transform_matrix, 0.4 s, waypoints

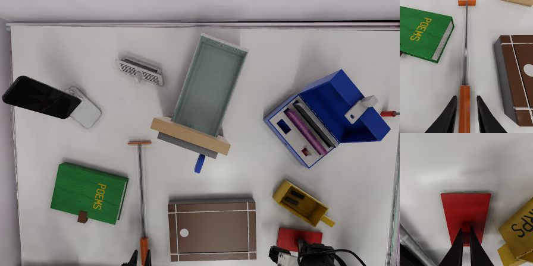R 170 -271 27, 0 0 -100, 99 -10 0, 12. L 146 182 47, 66 2 -76, 3 -100 -1, 33. Camera 537 8 599, -8 2 -100, 0 -100 -2
right matrix: 0.102 0.995 0.004 0.170 0.995 -0.102 -0.002 -0.271 -0.001 0.004 -1.000 0.027; gripper: 0.012
left matrix: 0.755 0.030 0.655 0.146 0.019 -1.000 0.024 0.182 0.656 -0.006 -0.755 0.047; gripper: 0.033

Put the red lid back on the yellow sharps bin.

right matrix: 0.315 0.949 0.003 0.186 0.949 -0.315 0.006 -0.283 0.007 0.001 -1.000 0.108; gripper: 0.000
left matrix: 0.754 0.031 0.656 0.146 0.017 -0.999 0.027 0.182 0.657 -0.009 -0.754 0.048; gripper: 0.034
